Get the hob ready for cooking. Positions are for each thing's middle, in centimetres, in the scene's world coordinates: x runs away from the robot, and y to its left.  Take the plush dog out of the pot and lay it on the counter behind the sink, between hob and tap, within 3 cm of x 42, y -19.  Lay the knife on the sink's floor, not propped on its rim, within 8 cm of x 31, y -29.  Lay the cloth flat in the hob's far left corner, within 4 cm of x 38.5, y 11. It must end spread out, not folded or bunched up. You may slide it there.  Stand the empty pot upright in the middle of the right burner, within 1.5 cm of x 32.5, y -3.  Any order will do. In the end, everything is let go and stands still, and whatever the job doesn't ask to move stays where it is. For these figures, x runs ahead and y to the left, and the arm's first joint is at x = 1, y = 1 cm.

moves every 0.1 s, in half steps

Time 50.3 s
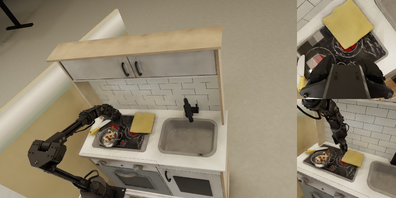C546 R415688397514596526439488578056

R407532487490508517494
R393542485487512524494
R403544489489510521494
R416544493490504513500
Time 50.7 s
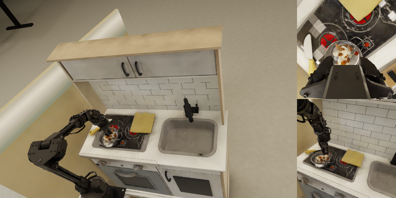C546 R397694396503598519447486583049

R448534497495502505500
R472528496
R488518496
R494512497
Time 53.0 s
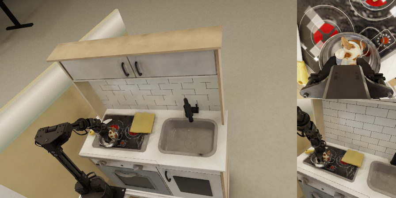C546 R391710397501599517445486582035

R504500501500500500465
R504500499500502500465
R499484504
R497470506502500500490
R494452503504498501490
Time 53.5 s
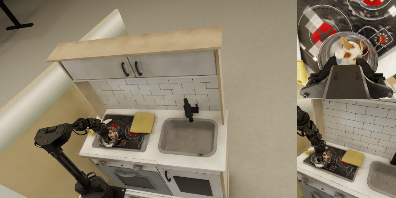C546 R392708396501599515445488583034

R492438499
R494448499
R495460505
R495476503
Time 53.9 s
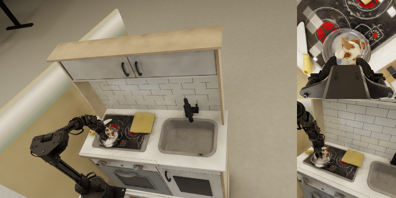C546 R391701395502599516445488583034

R495486503
R497490504
R497492504
R497492504
R497492504
R497494504
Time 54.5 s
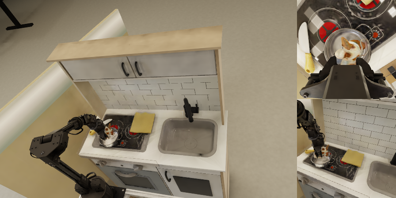C546 R391700395502599517445487583034

R498496502
hold
hold
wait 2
R510492501
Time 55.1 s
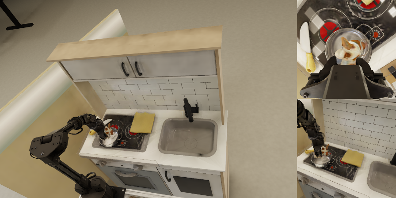C546 R391699395501599516445487582034

R520482505500502500490
R549482513500506502490
R578488517498506502490
R608496523498510500490
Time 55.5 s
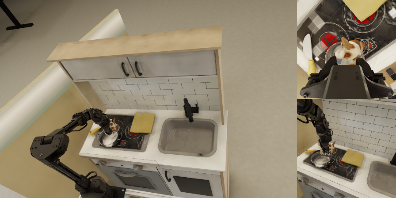C546 R399695397500599517444486582034

R621504529498514500490
R629512528496516499490
R630516526498514500490
R628520525498514502490
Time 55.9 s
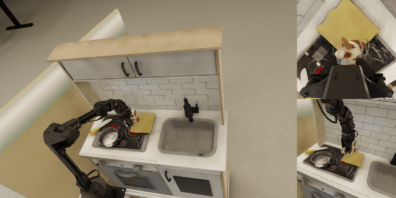C546 R426696405502598517450486586034

R628522525498514502490
R622526525498512502490
R616528524498510502490
R606538522498508502490
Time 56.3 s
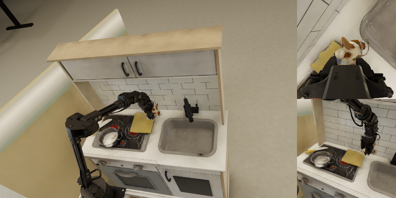C546 R449699411503599517455486588034

R598546521498508502490
R571552516500506500490
R547556512
R521546509
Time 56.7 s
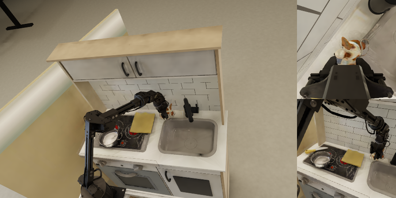C546 R460708414502599515458487590034

R509534505
R506516501502502498517
R504508501500502498517
R502508498500500500513
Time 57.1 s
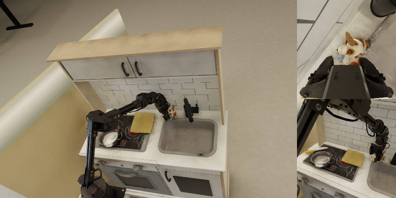C546 R461710415503599516458487590048

R503508496
R503508496
R502508498
R502506498
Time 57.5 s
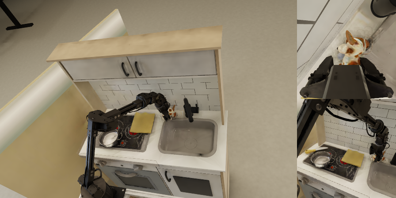C546 R461710415503599516458486590049

R502504498
R503504496
R500502498
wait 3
R499484494
R498466488498502502500
R463452487496500501500
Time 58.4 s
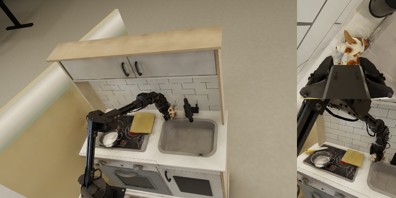C546 R461708414503599516458486590049

R431442491494496499500
R391452497494492497500
R366468504496486497500
R357482501494484499500
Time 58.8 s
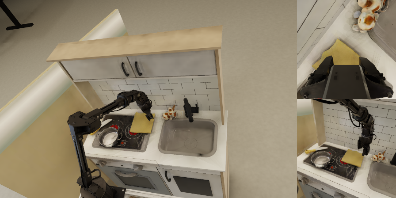C546 R440701413501599512454490588049

R359486499494486499500
R355492496492486501495
R355494494490484501495
R357496495490484501495
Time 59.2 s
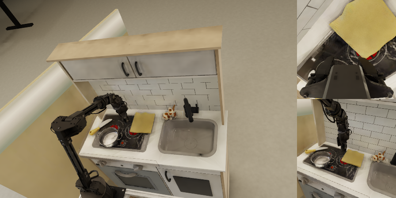C546 R412700413500600507447494585044

R359494495492484501500
R361498497492486501500
R363502501492488503500
R375506499494488501500
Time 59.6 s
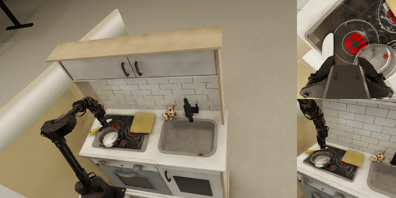C546 R385701413498600502441498580043

R389510497494490501500
R425514500498494500500
R453516502
R478508501
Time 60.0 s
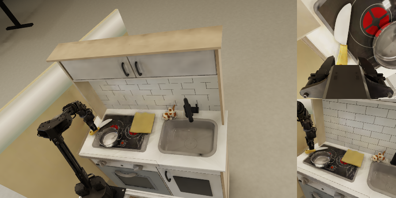C546 R373704412498600498437501578043

R492500503
R495496503
R495496503
R495496503
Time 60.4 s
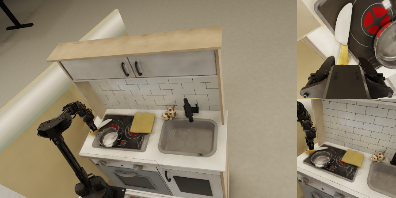C546 R372704412498600498438500578043

hold
hold
hold
R502506502502496500500
R503516505502490500500
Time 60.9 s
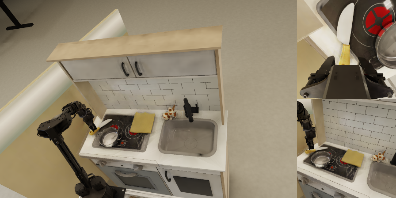C546 R372704413498600500437499578043

R506534499498490498500
R509548491494494497500
R507540493496496497500
R505528495
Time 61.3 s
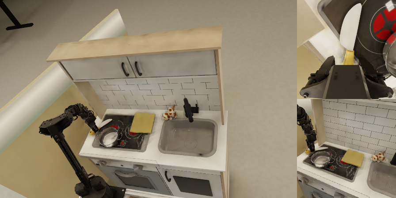C546 R371710414498600501436498576043

R505516495498498500460
R507508495498498500460
R505504495498498500472
R505504495498498500478
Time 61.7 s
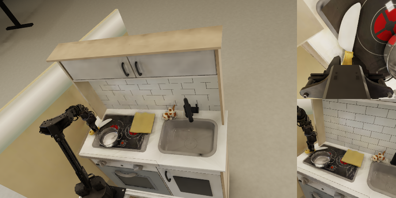C546 R371711414498600501435498576022

R505504495498498500478
R503504494498496500478
R501488496
R498472498
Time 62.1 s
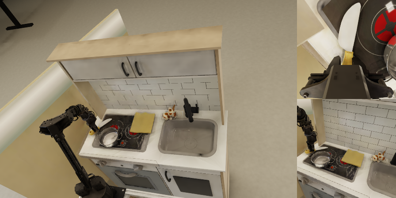C546 R371711414498600500434498575022

R496452497502502500490
R496434501
R495440503
R496460499
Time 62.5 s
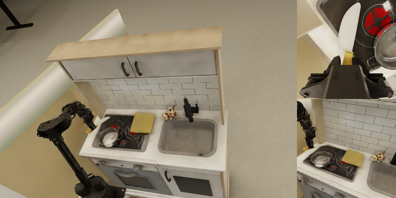C546 R372703412499600499434500575022

R496476501
R495484503
R495490503
R495490503
R495490503
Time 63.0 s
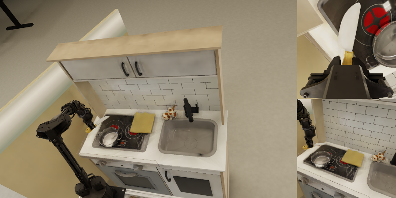C546 R372702411498600499434500575022

R495490503
R497492504
R500496502
hold
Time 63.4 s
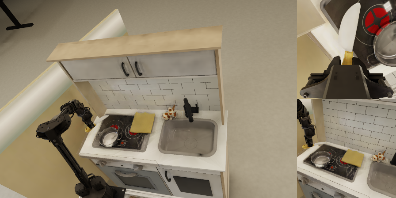C546 R371701412498600500434499575022

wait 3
R519498493498502498490
R536496485
R568492475501504496490
R599494469501508496490
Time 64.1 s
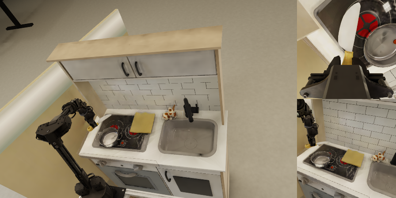C546 R379698410499600500436499577022

R620496462501512494490
R633496456503516492490
R638498452503518492490
R638500450501518492490
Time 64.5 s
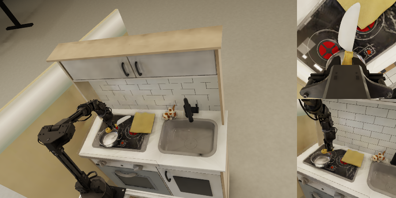C546 R405697401504600501444501583022

R638500450501518492490
R638500450503520492490
R640500452503520490490
R641500455503520490490
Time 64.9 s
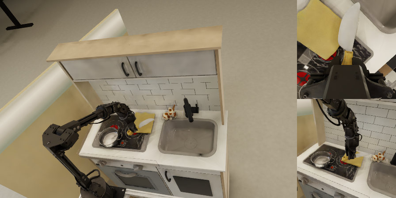C546 R432696392510600502455503590022

R639502454503520492490
R640502452503520492490
R621516458503516494490
R606528466505514497490
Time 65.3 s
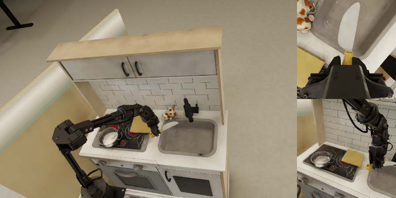C546 R456696384515599503466502594022

R579560482503510496490
R564584493501510496490
R542596500498506500490
R534596505
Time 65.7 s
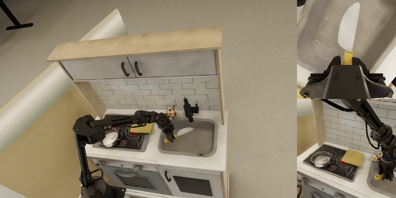C546 R467709384517598504470501595022

R528586504
R524578505
R518558500
R512540498
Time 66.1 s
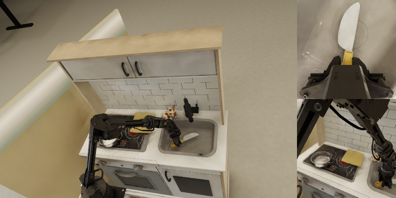C546 R471724385516599503470502595022

R508520497500502500515
R506508497500500500515
R505504497500500500512
R503506494
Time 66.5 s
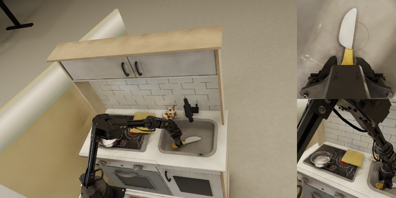C546 R472725386517599503471502596035

R503506494
R503506496
R501504496
R500504498
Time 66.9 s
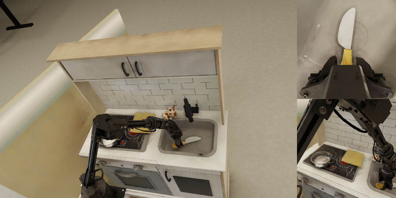C546 R472725385516599503471502596035

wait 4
R488488498500498502500
R474474496499498504500
R462442497499498504505
R456412500500500500505
R431402521502506502505
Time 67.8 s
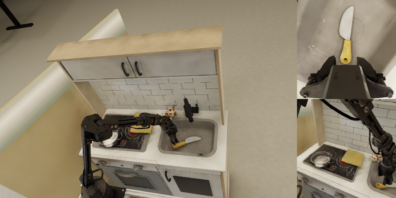C546 R467713385517598504473501596040

R410402538501514506500
R396426565505526511500
R394446584508536513500
R391476588504538519500
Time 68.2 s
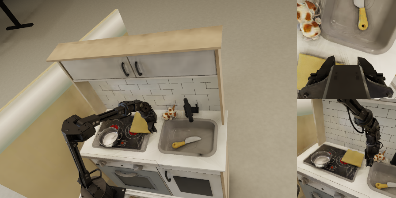C546 R447701397509600503497497600042

R391494586499538520500
R403510576498530516500
R412528567496524512500
R442534539497512508500
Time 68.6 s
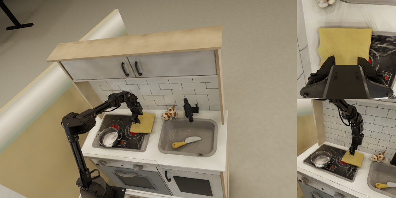C546 R430703412501600502519498598042

R468536514
R486522502
R492508499
R496502499
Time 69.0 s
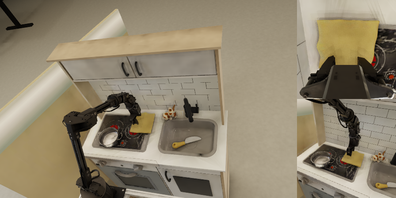C546 R428706413500600502519499598042

R496500499
R494500499
R494500499
R496500501
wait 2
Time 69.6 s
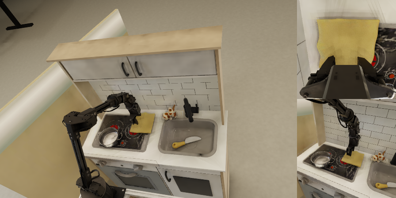C546 R428706413500600502520498598042

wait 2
R500512500
R500524498
R501530496
R501532494
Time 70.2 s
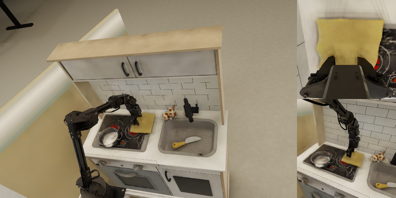C546 R428709414500600503520497598042

R489516505496502499500
R480504511
R458500525498500500500
R443504533498502500500
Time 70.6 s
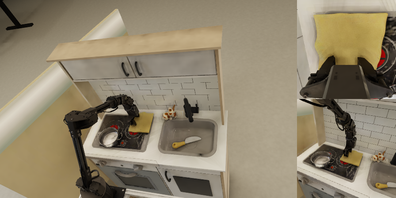C546 R423710417500600503524497597042

R433504531
R432506527498500500500
R430506523
R429504521
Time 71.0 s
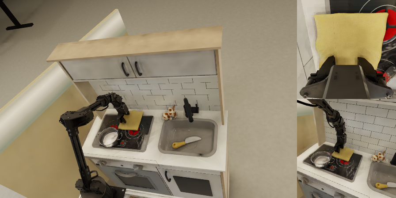C546 R409710423500600504526496596042

R427506518
R429506515
R429506515
R429506515
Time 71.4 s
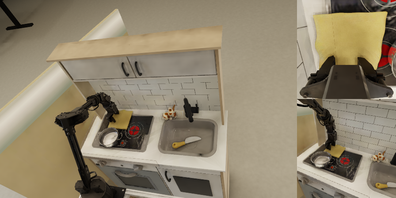C546 R395710427500600504526496596042

R446504511
R463504507
R484506500
R496504497
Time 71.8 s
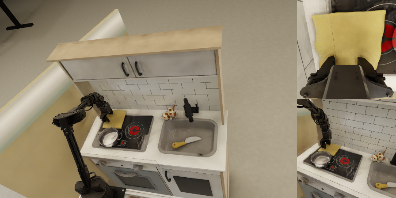C546 R388710429500600504525497597042

R501504496
R501504496
R501504496
R500504498
R502504498
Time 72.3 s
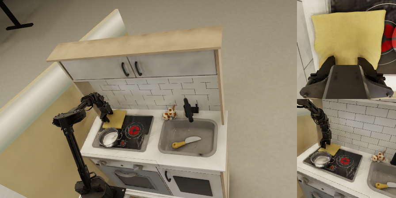C546 R388710429500600503525497597042

R500504498
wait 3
R500482500
R500464502502500500500
R504448474508494501500
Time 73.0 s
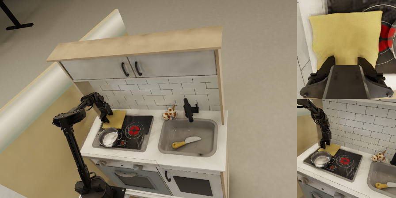C546 R388709427500600500525500597042

R507432446512490500500
R513432407518486498495
R518450385524482499495
R518466371523480497493
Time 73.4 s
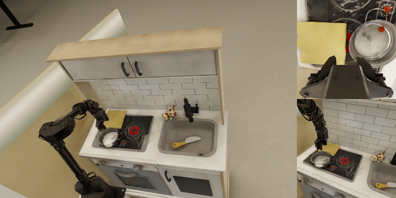C546 R390699408500599510515490598037

R517474373525482497495
R515492387521486497494
R513506401518490498500
R508520443510492497500
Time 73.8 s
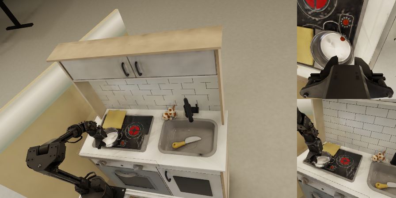C546 R392699387500598520505480598031

R505526475
R505514497
R503506496
R504498501
